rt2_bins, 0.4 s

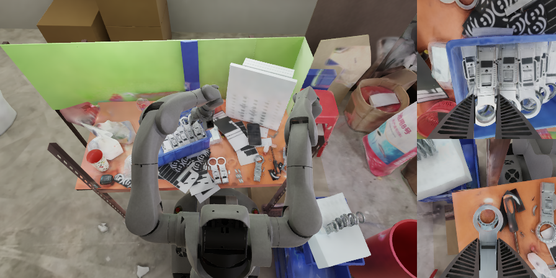R 499 -384 82, -16 4 -99, 8 100 3, 31. L 634 132 162, 28 29 -92, -41 90 16, 41. Camera -171 36 1246, 54 2 -84, 3 -100 0

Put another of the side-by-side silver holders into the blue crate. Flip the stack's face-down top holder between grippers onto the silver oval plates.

0 128 128 128 128 128 128 255 128 128 128 127 128 128 156
